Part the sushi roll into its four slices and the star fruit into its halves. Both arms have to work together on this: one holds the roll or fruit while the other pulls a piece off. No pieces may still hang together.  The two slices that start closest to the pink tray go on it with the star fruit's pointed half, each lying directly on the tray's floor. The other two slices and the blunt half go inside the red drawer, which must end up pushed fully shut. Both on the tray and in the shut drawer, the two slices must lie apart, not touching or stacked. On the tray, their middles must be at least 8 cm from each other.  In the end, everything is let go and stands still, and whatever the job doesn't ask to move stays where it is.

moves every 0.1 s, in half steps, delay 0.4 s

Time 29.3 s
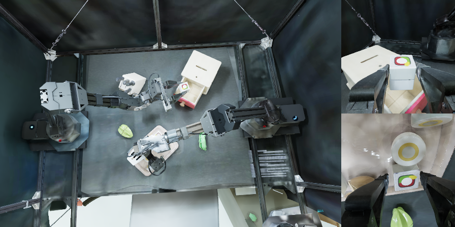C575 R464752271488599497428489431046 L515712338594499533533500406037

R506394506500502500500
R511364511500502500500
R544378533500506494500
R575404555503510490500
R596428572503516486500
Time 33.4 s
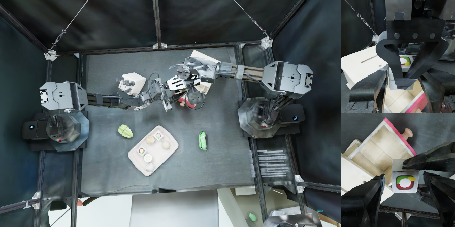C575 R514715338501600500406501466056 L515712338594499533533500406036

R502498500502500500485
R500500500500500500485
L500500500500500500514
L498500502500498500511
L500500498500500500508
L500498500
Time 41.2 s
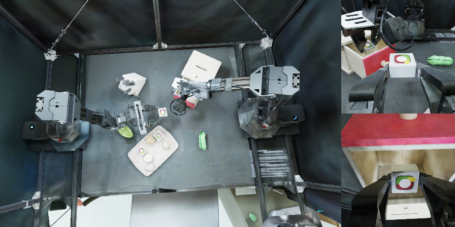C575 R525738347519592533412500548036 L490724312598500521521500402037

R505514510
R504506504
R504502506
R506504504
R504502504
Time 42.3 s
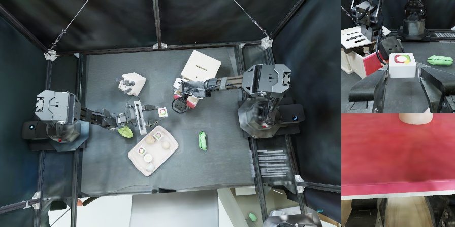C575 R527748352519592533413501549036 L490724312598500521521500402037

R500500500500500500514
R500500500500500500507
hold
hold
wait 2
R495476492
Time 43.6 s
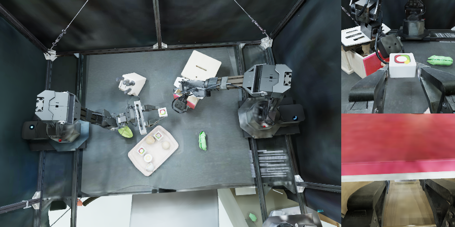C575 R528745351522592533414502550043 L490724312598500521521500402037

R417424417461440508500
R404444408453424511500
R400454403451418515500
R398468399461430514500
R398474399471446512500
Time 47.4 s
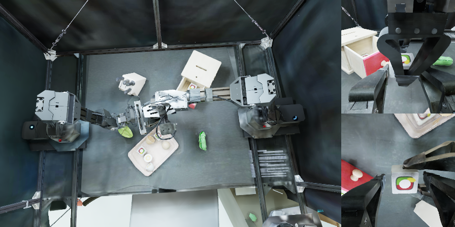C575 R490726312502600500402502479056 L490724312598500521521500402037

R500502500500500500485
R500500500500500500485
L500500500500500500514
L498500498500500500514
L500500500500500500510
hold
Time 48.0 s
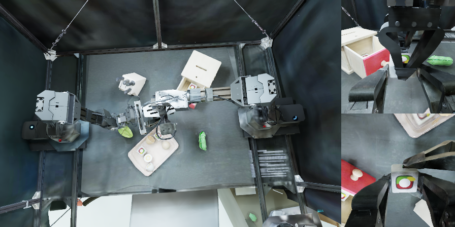C575 R490726312501600500402501479036 L490724312598500521521500402037

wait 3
R523492510500502500490 L474500492492500501500
R549484515500504498490 L449500485484502505500
R575480543498524500490 L428502463445504514500
R592480570496542500490 L423502449408504524500
R596490598494560500490 L431506443392500531500
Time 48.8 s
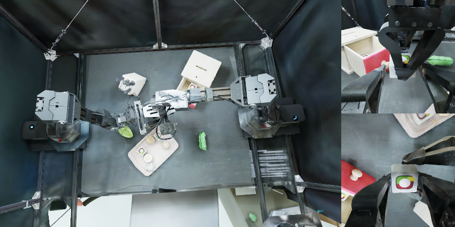C575 R490726312501600500402501479036 L490725312598500522522499402049

R595498606492570497490 L441510446394496535500
R591506604492576499490 L447514450399486540512
R590512602492578499490 L449514453403482542512
R564548570494556500490 L449514455407472546507
R539580541494534500490 L454510463415466551500
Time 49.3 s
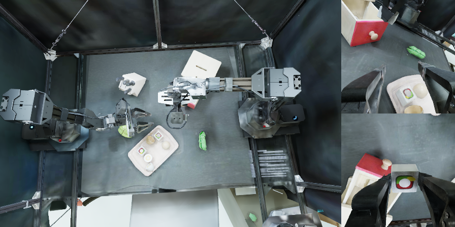C575 R507721324500600498400500506036 L477725304596524514525447419049

R515604509496514498490 L458508469422456555500
R506616498496506498490 L456508471426450559500
R502610496 L455508483440440566500
R502600496 L455508489449436571500
R502584496 L454508493463430576500
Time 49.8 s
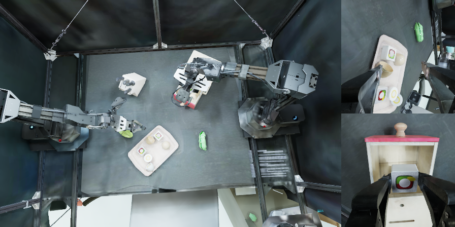C575 R521727340496600495412499547036 L466729295579561500560422485061

R504572496498500494490 L452512493473424582500
R504550494498500494490 L454514495487428581500
R508532493498498494490 L458510495497434576500
R508522495 L472506496503462548500
R510520495 L486502497503486522500
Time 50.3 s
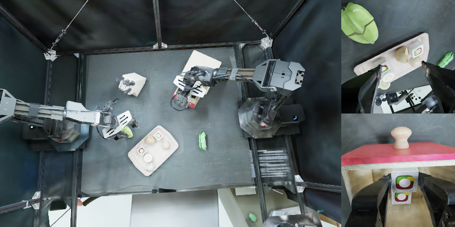C575 R520745340495600495413498549036 L456731292539592496578469554061

R510520495498500494490 L498500500501498508500
R510520497
R506514496
R504508498
R502506498
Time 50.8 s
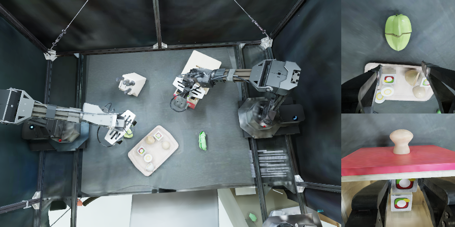C575 R520748340495600495413498549036 L449733291502600500560499580061

hold
hold
hold
hold
hold
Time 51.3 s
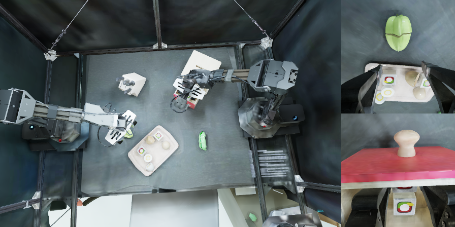C575 R520750340498600494413501549036 L449733291500600500560500580061

R500498500500498500514
R500498500500500500507
hold
hold
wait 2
R500470502 L500520498
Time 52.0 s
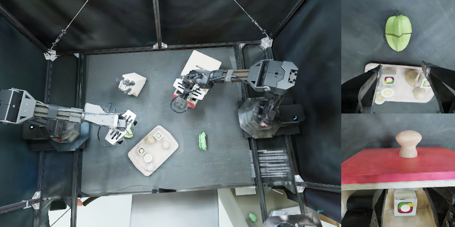C575 R521750340498600494413501549043 L449733291500600500560500580061

R502442504 L502542496500502500500
R497396508 L498562498
R493364514 L492574499500504502500
R484354505502484506500 L486572503
R474354498504470506500 L482566507
R446376468508430505500 L475546512
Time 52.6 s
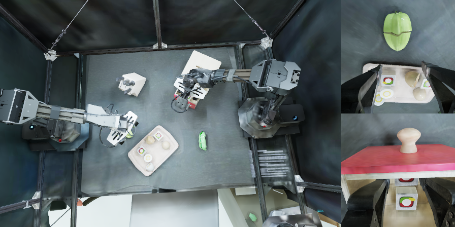C575 R522746339500600494412503548043 L451736290501600500560499580061

R420396441510398505500 L471528518
R420424433510402503520 L467516522
R433446446508422501520 L466510524
R461466475506458502511 L477504519
R480482493502484502500 L485500513
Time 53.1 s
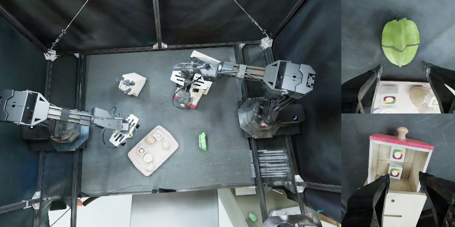C575 R517719337501600496402501521043 L449748291501600500562499579061

R490490501 L490500507
R492492503 L492500505
R492492503 L490500505
R492492503 L490500505
R494494502 L494500506
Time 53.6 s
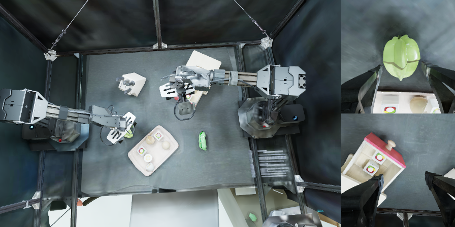C575 R508711328502600500402502479061 L446750293500600500561500579061

R498496504 L496500504
hold
hold
hold
hold
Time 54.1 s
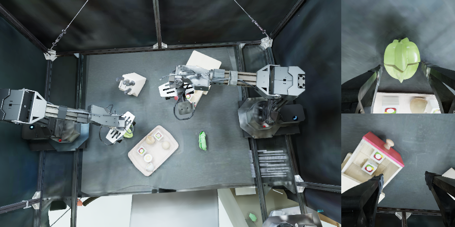C575 R507710328501600500402501478061 L445750294500600500561500579061

L500500498500500500460
L500500498500500500460
L500500500500500500473
L500500500500500500479
L500500498500500500479
L502500498500498500479
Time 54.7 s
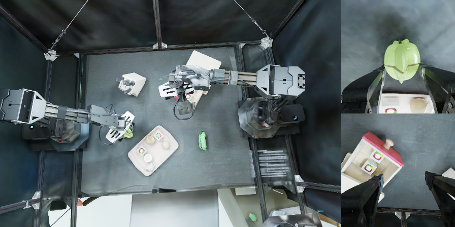C575 R507710328501600500402501478061 L444750294500600500561500579045

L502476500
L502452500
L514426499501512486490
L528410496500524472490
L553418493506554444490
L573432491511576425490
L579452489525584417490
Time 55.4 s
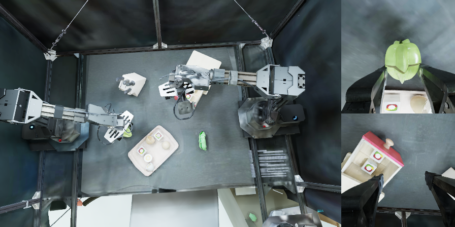C575 R507710328501600500402501478061 L443746294500600500562500578041

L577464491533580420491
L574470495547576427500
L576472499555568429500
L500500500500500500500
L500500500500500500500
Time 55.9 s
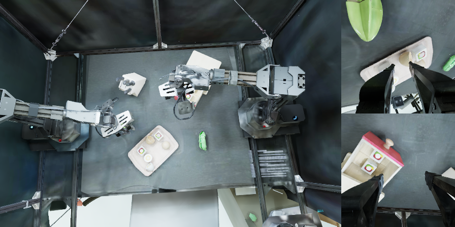C575 R507710328501600500402501478061 L456731293545589498583459538021

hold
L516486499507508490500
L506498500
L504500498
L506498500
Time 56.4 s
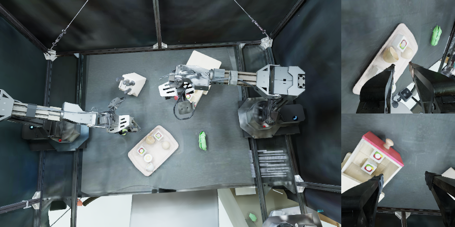C575 R506710328501600500402501478061 L463728293566575498575434507020

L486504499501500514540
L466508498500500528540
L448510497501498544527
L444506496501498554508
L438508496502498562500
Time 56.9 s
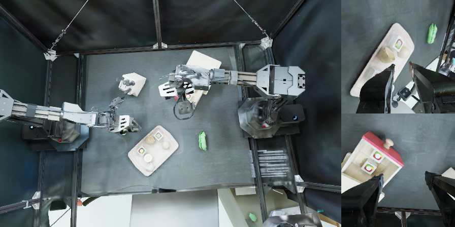C575 R506710328501600500402501478061 L463727293567575498575434504027

L436512496502498568500
L442512494504498566500
L448510497504496562500
L470504496504498538500
L488502497501500518500
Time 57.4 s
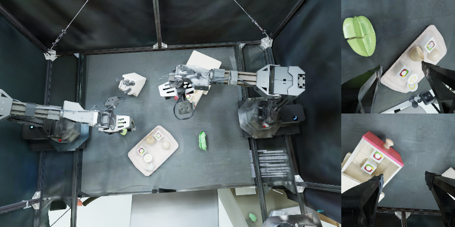C575 R506710328501600500402501478061 L450731294534594500594466505060

L502498498
L504500498
L506498496
L506500496
L504498498
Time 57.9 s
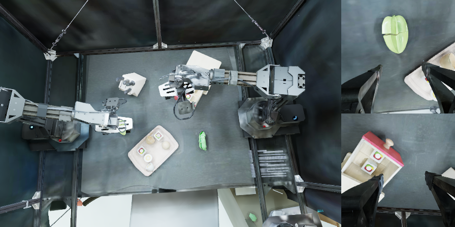C575 R507710328501600500402501478061 L441733293503600501600497506060

hold
hold
hold
hold
hold
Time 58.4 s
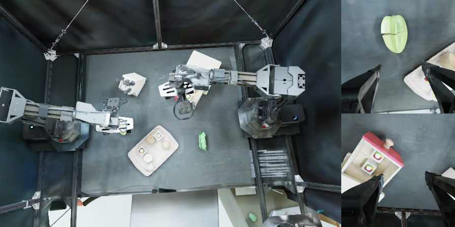C575 R507710328501600500402501478061 L442733293502600501600498506060

hold
L498520500500490502500
L498540500500478502500
L494562502498480502500
L488574503498486504500
L487572509500492504500
L487566513
L484546523
L484528529
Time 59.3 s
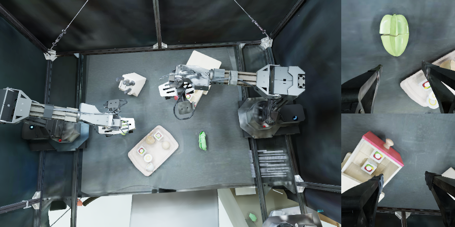C575 R507710328501600500402501478061 L443739292502600501599498515060

L482518535
L484512535
L484510525
L485508513
L486508507
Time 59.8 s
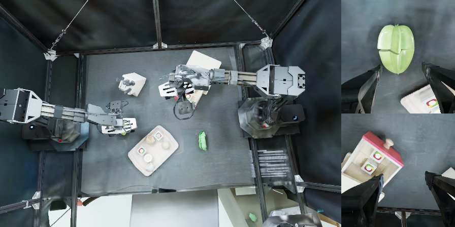C575 R507710328501600500402501478061 L442749295502600501598498517060

L486508505
L488506505
L486506505
L490506503
L494502502
hold
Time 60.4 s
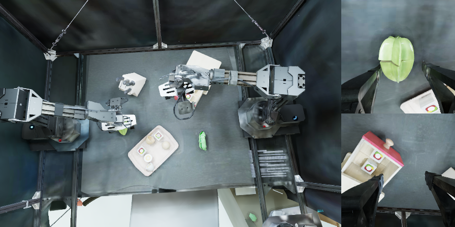C575 R507710328501600500402501478061 L442749299501600501598499518060

hold
hold
hold
hold
L502500500500500498460
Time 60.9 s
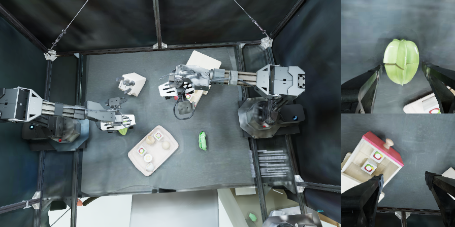C575 R507710328501600500402501478061 L440750299500600501598500518060

L500500500500500500460
L500498500500500500473
L500498500500500500479
L500498500500500500479
L500498500500500500479
L502500500
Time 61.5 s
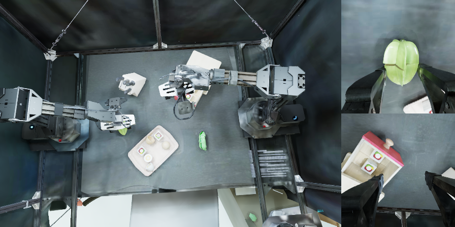C575 R506710328501600500402501478061 L440750299500600501598500518041

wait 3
L502476500
L502452500
L512430497499506488490
L522418495499514478490
L551422491503534450490
L571432487509552426490
L583448481517560417490
L584462477523560419490
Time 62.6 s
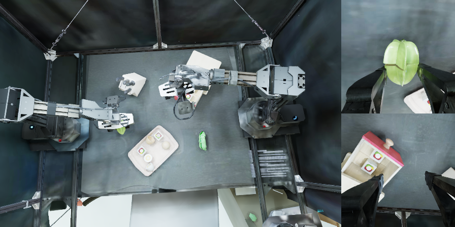C575 R506710328501600500402501478061 L440742299503600501599497515041

L581470481533556426490
L581472487539552428490
L578474495546546437490
L576482501550542441490
L571490515557530448490
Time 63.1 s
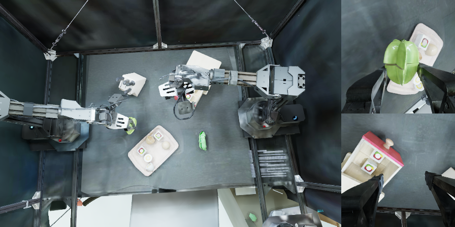C575 R506710328501600500402501478061 L455729297554584500581449473041

L568494526557518450490
R481502485 L564498536561512454490
R462502467500500498500 L562500540567510458490
R434504438 L559502548573502461490
R415504416 L559502554575498461490
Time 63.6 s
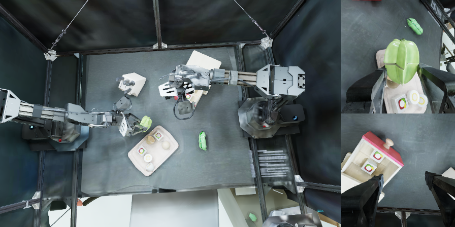C575 R506710328501600500402501478061 L472724298586550503537441428041

R421504421 L557496552571492460490
R436504436 L553494550567490462490
R464504468 L532494530540492476490
R485504485 L515494515515496487490
R494502496 L506494506502498494490
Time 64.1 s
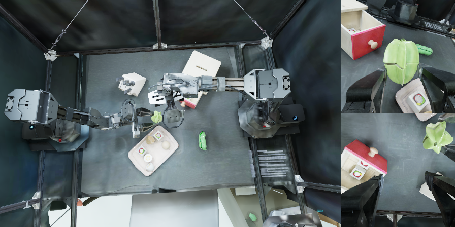C575 R495709319501600500402501479061 L485725307597517515519481404041

R496502496 L502496504
R498502496 L502496504
R498504496 L502496504
R498502496 L502496502
hold
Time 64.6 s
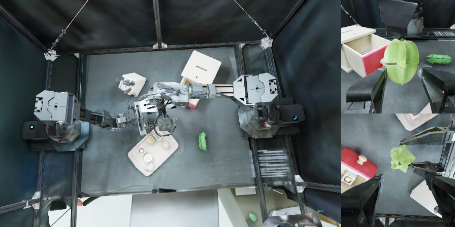C575 R489710313501600500402501478061 L490725312598501521521500402041

hold
hold
hold
R500514498
R500528496
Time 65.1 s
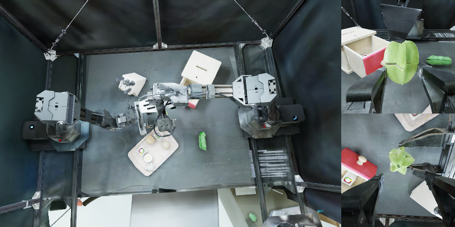C575 R489710313502600500402502478061 L491724312598500521521500402041

R502544494
R504552496
R506550498
R508548499
R508532499
R508520499
R508510501
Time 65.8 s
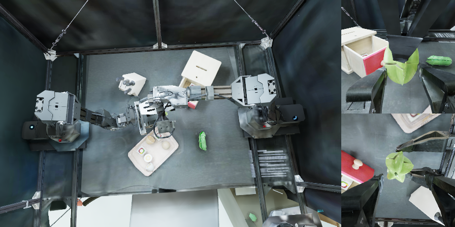C575 R488716312500600500402500478061 L491724312598500521521500402041

R508510499
R506508500
R504504500
hold
hold
